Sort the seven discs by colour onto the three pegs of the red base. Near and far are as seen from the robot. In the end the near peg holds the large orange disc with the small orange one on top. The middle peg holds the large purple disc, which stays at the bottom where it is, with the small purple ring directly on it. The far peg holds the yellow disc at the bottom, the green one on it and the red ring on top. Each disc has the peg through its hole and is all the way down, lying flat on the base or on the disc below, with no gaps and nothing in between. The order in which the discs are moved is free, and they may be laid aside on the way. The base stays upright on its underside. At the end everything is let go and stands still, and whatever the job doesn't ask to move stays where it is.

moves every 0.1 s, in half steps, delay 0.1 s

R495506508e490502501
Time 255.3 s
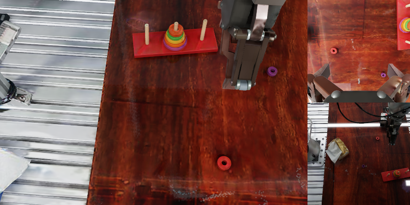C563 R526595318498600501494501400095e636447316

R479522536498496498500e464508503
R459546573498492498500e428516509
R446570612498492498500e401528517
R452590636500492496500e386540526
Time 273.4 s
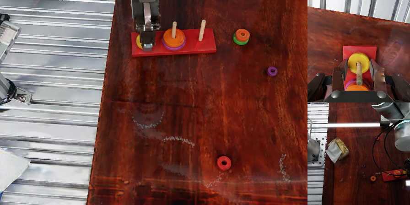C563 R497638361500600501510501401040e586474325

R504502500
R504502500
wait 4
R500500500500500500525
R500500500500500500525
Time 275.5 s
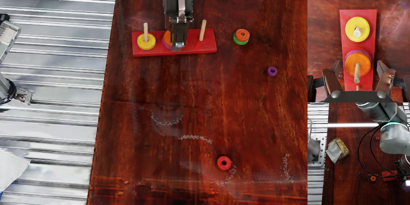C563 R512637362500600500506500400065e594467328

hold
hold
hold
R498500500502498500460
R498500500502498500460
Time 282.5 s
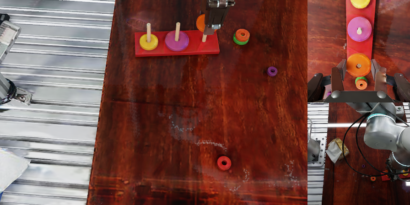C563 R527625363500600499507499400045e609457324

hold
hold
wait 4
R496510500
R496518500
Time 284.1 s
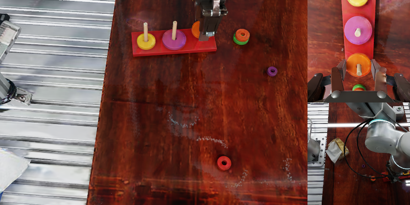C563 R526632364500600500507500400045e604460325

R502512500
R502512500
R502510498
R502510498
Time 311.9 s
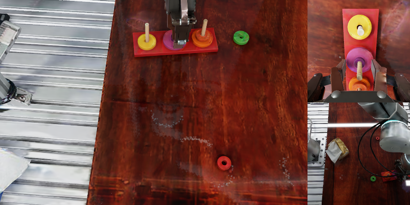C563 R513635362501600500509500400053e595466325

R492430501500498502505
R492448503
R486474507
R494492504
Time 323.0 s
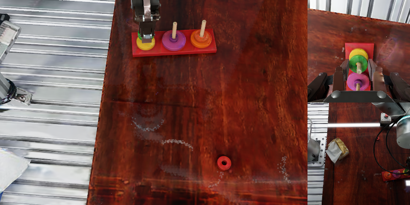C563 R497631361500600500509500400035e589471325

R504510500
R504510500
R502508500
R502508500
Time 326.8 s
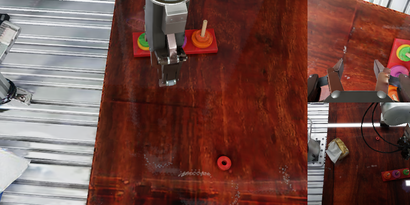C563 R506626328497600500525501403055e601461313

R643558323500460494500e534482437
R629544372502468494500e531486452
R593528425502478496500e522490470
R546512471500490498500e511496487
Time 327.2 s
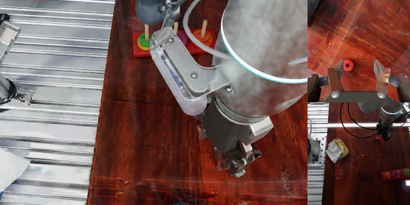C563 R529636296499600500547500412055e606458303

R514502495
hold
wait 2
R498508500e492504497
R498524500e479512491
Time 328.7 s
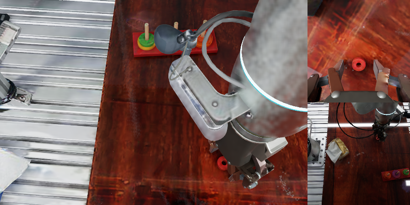C563 R532640294500600500550500413053e604459300

R500500500500500500466
R500500500500500500476
R500500500500500500476
R500488500500500500476
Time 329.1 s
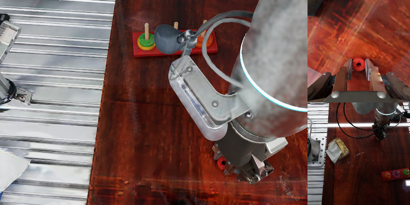C563 R532640294500600500550500413025e604459300

R500476500
R492468505500502500490
R489466511500506502490
R480464522500512502490
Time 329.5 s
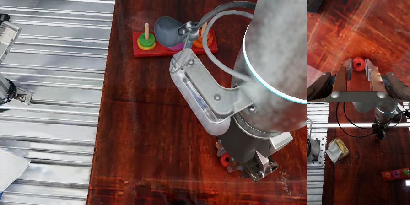C563 R533637295501600500549500413025e607457301

R478464532500516502490
R467458543500524504490
R466452551500530502490
R462448555498532502490
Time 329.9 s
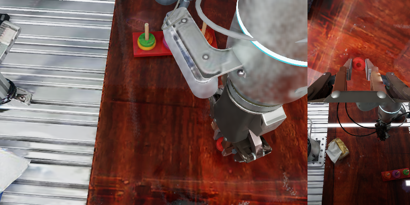C563 R531631301501600501537500407025e611455304

R458444557498534504490
R460446555500530504490
R462448551500524504490
R472466530500512502490
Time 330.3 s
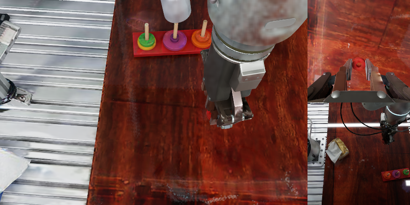C563 R525622312501600500516500401025e615453307

R483484513
R494496500
hold
hold
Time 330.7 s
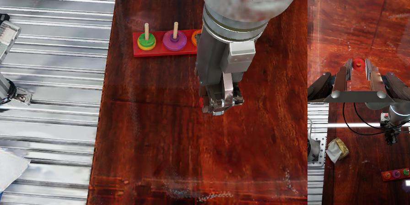C563 R523619314501600501512500401025e616453308

R494500504498500502490e498500504
R481506515492500507490e493504515
R464512531487500513490e482508529
R450518554485500519490e475514546
R443518574484502525490e472516560
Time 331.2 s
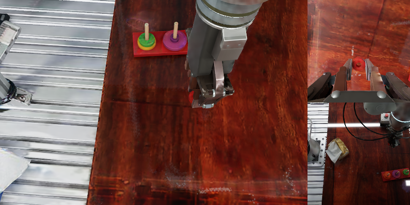C563 R519619317495600495514496401025e614453310

R445516592484504529490e475520574
R448512612488508531490e482522586
R455506624492512531490e489524591
R467502625496514528490e498522588
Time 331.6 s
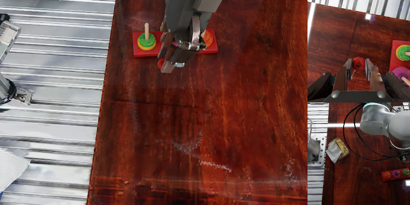C563 R504621338471595486516491402025e610457326

R478498616498514524490e506520578
R491496593499512520490e511516561
R494496559499508512490e509510539
R497500518e503504518
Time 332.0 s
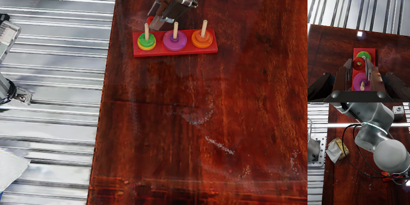C563 R500620359455589489510493401025e610460339

R496498500
R496498496
hold
hold
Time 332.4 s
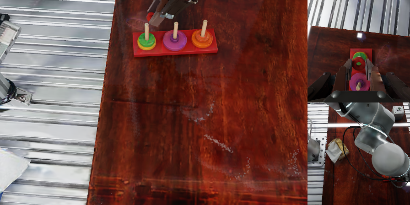C563 R500620361453588489509492401025e611461341

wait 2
R498504498
R494510498
R494510498
R494510496
R492508497
R492506497
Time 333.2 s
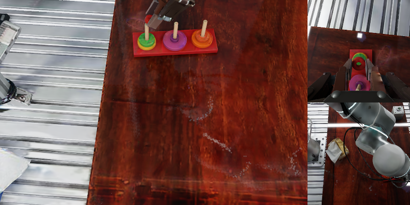C563 R499622361453588489509492401025e609462342

R492506499
R492506501
R496504500
R496504500
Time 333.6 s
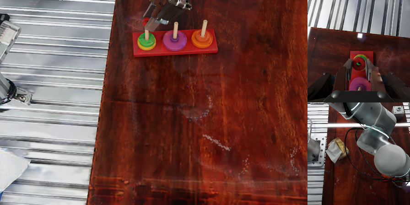C563 R498623361453588489509492401025e608463342

R494504500
R496502500
R496502500
R496502500
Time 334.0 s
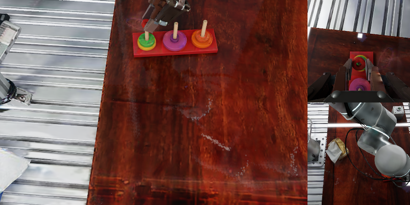C563 R498624360454588489509492401025e607464342

R494502500504500494490
R496502498505500486490
R496502500507498479490
R498502502506498477490
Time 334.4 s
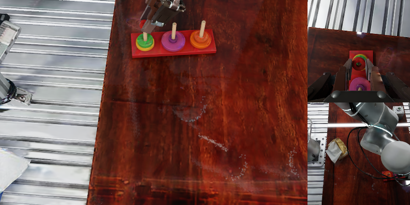C563 R497624360459591490508493401025e605463337

R496502504508498475490
R496502504508500475490
R496500504508498473490
R494500506510498471490
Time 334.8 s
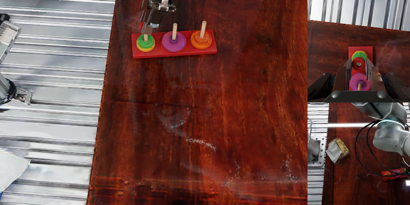C563 R497625360474596493507495400025e601463330

R488498507510500469490
R482494505510498467490
R474490506507498483490
R470490506
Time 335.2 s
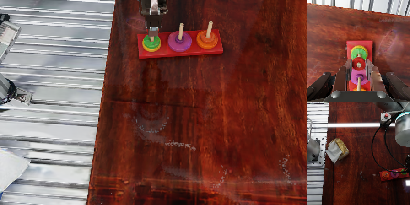C563 R500626360500600498507498400025e594467325

R492496505
R498500504
hold
hold
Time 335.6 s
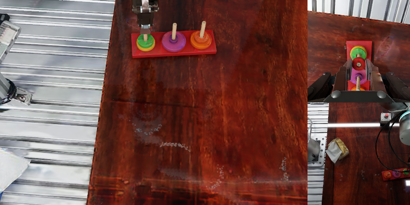C563 R496625360500600500507500400025e592468325

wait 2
R502508500
R502514502
R506518502
R506514500
R506512500
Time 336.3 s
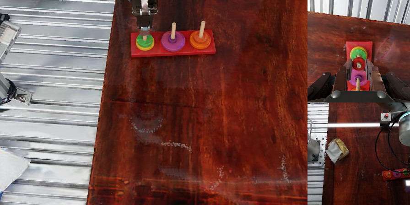C563 R496627360500600500507500400025e591469325

R504512500
R504514500
R506514500
R504514500
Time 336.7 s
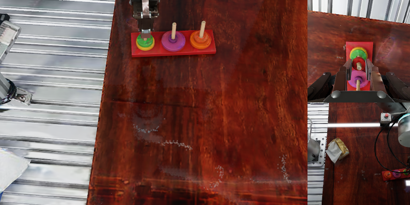C563 R496629360500600500507500400025e590470325

R504512500
R504510500
R504510500
R504510500
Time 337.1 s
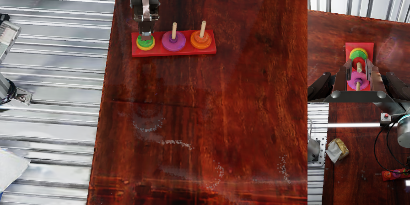C563 R497630361500600500507500400025e589470325

R506510500
R504506500
R504506500
R502508500
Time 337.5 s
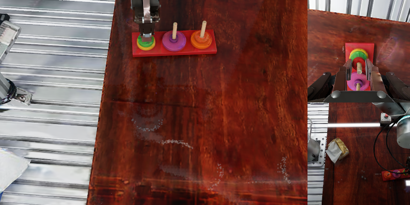C563 R497631361500600500507500400025e589471325

R502510500
R504510500
R502508500
R502508500
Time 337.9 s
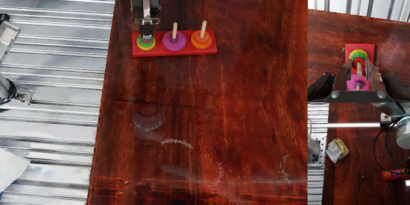C563 R497633361500600500507500400025e588471325

R502508500
R502506500
hold
hold
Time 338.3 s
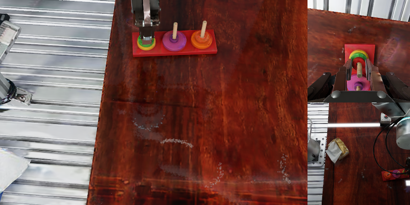C563 R497634361500600500507500400025e588472325

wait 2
R502502500500500500540
R502500500500500500540
R502488500500500500540
R500474500500500500540
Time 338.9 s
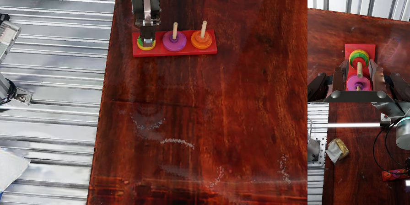C563 R497634360500600500507500400044e588471325

R496450502500500502540
R494436502500500502531
R492430499500500502518
R488432495500500502505
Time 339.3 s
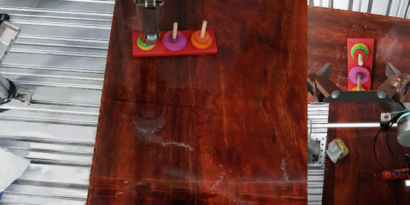C563 R499626360501600500507499400093e592468325

R487436483
R486438471
R487436455
R486432445
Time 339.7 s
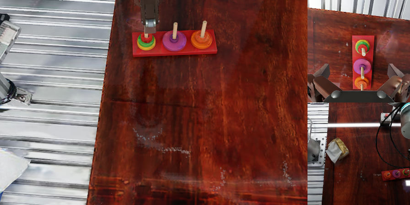C563 R498615357502600500506499400095e598464323

R484438449
R485446457
R490468477
R491484491
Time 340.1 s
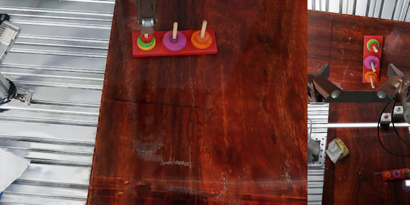C563 R497606349501600499507499400095e603460321

R496494496
R498496498
R498498498
R498498498
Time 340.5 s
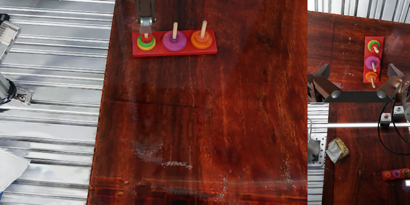C563 R497604348501600499507499400095e603460320

R498498498
R498498498
hold
hold
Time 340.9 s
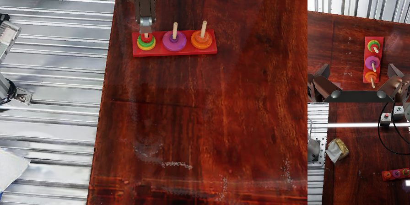C563 R496604348501600500507500400095e603460320

hold
hold
hold
hold
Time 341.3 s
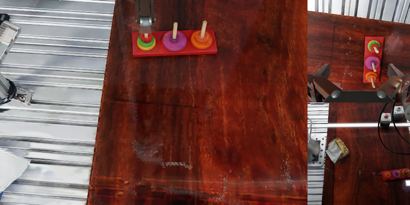C563 R496604348500600500507500400095e603460320

done
